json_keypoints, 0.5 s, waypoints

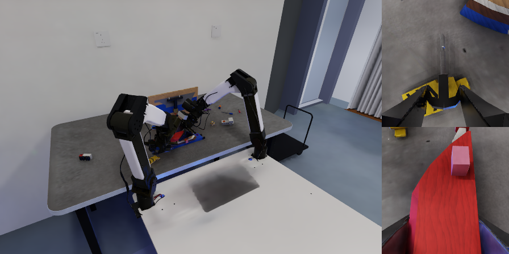R 304 7 48, 0 70 -71, 100 0 0, 54. L 229 163 53, 49 17 -85, -12 -96 -26, 30. Camera -577 430 666, 75 -43 -49, -50 -87 0
{"right": {"points": [303.8, -77.7, 133.5, 266.8, 6.6, 48.2, 340.7, 7.0, 48.5]}, "left": {"points": [170.0, 143.1, 155.1, 226.1, 139.0, 46.1, 232.3, 187.1, 59.1]}}

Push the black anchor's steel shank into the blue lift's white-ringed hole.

{"right": {"points": [303.2, -75.9, 133.4, 285.1, 8.8, 48.7, 318.4, 9.5, 48.8]}, "left": {"points": [126.5, 97.1, 141.8, 201.1, 99.4, 47.3, 202.1, 119.1, 50.7]}}
